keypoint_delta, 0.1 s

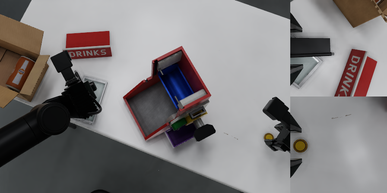R 384 1022 147, -16 98 14, 63 0 77, 48. L -200 1020 283, -18 91 36, 88 -1 47, 60. Camera 1075, 0 97 25, 100 0 0

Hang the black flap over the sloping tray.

R500500500503500504497500497 L496522508502501500494500496
